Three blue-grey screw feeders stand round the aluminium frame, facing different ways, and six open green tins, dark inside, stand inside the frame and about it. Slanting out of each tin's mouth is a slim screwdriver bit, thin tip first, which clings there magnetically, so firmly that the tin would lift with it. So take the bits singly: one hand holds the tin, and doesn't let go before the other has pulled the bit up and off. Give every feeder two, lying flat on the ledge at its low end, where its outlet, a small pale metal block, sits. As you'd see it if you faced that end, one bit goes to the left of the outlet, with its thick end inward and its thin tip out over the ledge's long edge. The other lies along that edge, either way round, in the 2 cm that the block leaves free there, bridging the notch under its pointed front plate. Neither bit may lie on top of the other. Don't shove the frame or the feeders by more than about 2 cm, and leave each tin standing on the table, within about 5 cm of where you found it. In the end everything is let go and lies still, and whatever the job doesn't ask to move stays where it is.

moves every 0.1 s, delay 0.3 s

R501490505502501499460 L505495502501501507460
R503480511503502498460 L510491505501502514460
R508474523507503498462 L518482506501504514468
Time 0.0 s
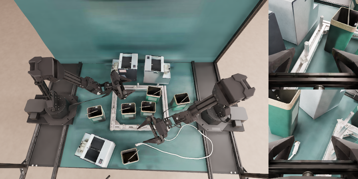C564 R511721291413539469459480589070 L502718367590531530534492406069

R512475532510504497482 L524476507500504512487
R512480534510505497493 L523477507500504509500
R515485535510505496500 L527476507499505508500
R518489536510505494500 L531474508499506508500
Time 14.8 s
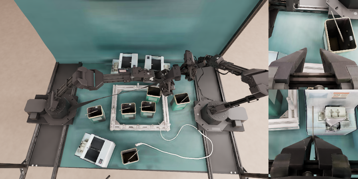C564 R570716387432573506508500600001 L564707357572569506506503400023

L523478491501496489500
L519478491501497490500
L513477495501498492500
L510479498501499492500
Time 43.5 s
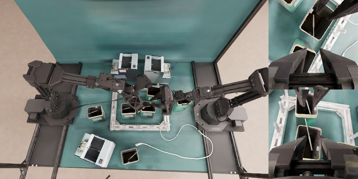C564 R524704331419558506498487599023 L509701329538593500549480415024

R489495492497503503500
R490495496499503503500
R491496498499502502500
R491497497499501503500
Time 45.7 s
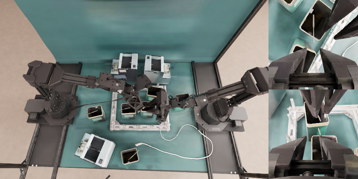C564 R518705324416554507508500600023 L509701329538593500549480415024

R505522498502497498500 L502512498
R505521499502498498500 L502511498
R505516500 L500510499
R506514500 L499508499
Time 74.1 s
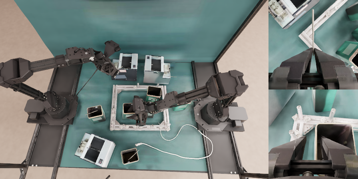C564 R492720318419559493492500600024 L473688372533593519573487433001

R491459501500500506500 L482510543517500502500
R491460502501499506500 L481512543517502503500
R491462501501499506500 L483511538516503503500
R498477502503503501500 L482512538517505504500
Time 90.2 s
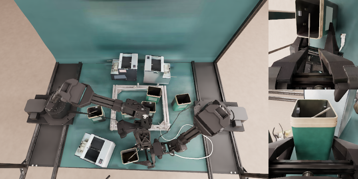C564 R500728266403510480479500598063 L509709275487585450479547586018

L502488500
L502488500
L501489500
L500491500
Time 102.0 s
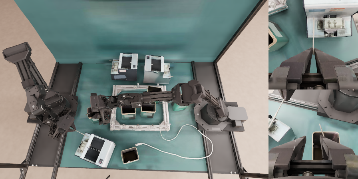C564 R445707314422560482477500597025 L428707294543588480463497407002

L501510504505501500500
L501510504505501501500
L501509503504501501500
L501507503503501500500
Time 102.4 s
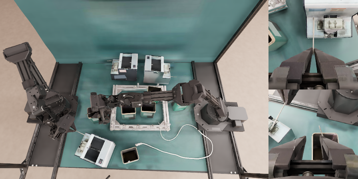C564 R445706315422559482477499597025 L428708294544587479464496407002

L501505502
L501502501
hold
hold
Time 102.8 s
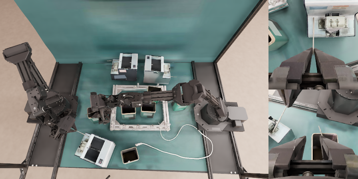C564 R445706315422559482477499597025 L428710295544588482464499407002

hold
hold
hold
L498508499500497500500
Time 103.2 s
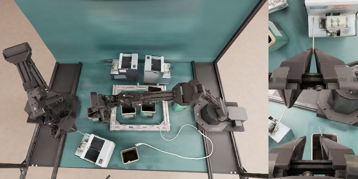C564 R445706315422559482477499597025 L428710295544588482463499407002

L495516498500494500500
L495521497500496500500
L496521497
L498513498
L498512499
L498512499
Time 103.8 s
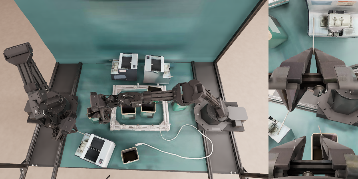C564 R445706315422559482477499597025 L427715295545588485468500405002

L498513500
L498511500
L498510500
L498510500
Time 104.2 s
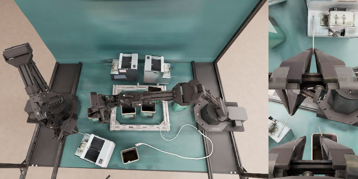C564 R445706315422559482477499597025 L428719295545588484468499405002

L498508500
L497508500
L497508500
L498506500
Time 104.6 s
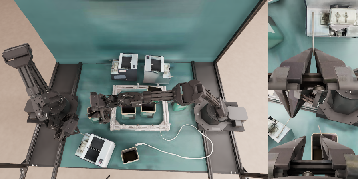C564 R445706315422559482477499597025 L428722295545588484468499405001

L498504500
L498502500
L498501500
L498501500
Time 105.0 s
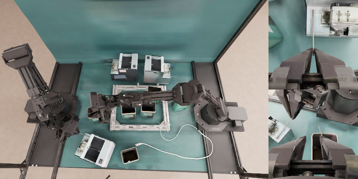C564 R445706315422559482477499597025 L428724295545588484468500405001

L498501500
L498501500
L498501500
L498501501
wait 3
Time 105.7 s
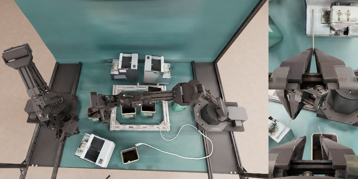C564 R445706315422559482477499597025 L427725295545588484468499405001

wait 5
R501507499 L500500499500500500514
R502512497 L500500499500500500514
R502517498 L501500500500500499510
R503521499
R502524498 L501495499
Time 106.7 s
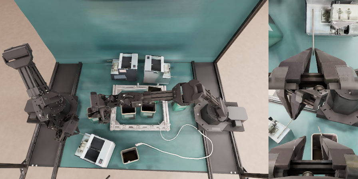C564 R444706315421559482477500597025 L427725295544588485468500405008

R502527498 L500492499
R502531498 L499484499
R503534498500500497500 L499477497
R504536498500500496500 L503477501499493500500
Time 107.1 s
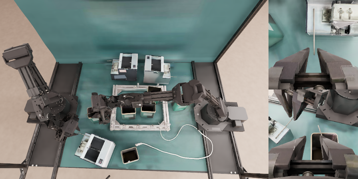C564 R444707315420557482478499597025 L427725296545588485469500405014

R504533498500499496500 L508480505499485501500
R504529499500499496500 L511481508499480501500
R503526499500500496500 L513482511499478500500
R503523499500500496500 L512483512499478500500
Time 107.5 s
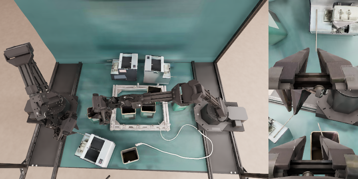C564 R444710315419556482478499597025 L426720297545589488472501404014

R503523500501500496500 L512483513499477500500
R503523499501500496500 L511483513500477500500
R503523498500500496500 L511482513500477500500
R503518498500500496500 L509482513499478499500
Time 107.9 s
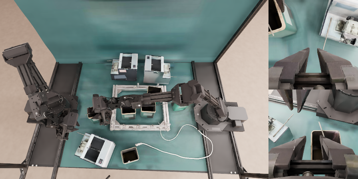C564 R444711315419556482477499597025 L429715301545589499497501400014

R502511498 L509482513499478499500
R502505499500499499476 L508481513499478498508
R501502497500499500476 L507481514500477498508
R501501499500500500488 L507483514500478498505
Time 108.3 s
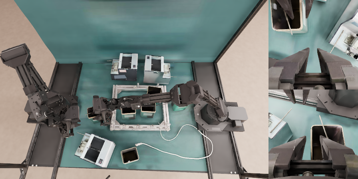C564 R445716315421558482478500598025 L431710306543590511523501403014

L507485513500480498500
L506488511500485499500
L507493508500489499500
L507497507500492498500
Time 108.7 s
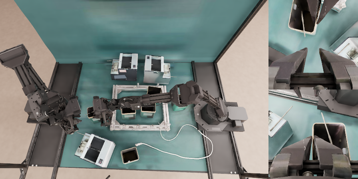C564 R445717315421559482477500597002 L433706311540589522547501412021

L507500507500492498500
L507500507500493498500
L506501507500494499500
R500501501 L505500505500496499500
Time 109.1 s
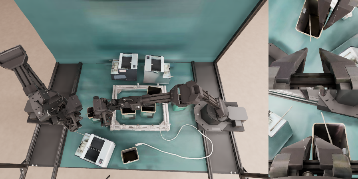C564 R445717315421559482477500597002 L434705313537589527557501418021

R499502501 L504500503
R500503500 L503499502
L502499502
L502499502
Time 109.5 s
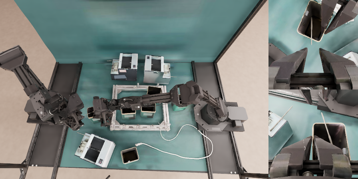C564 R445717314421559482477500597002 L435705315536589528561500421021

L502499503
R500502500 L502499502
R500502500 L501499501
R500502500
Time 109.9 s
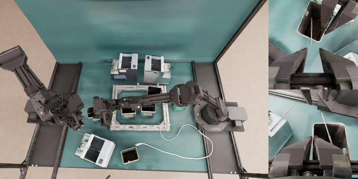C564 R445717314421559482477500597002 L435705315536589529562500421021

R500502501
R500502501
hold
L499502501
R500503500 L497506502500498500500
L499511504
L501514505
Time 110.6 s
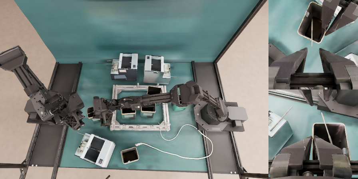C564 R445717314421559482477500597002 L436705315536588529562500422021

L503514506
L502510504
L501509504
L501508503
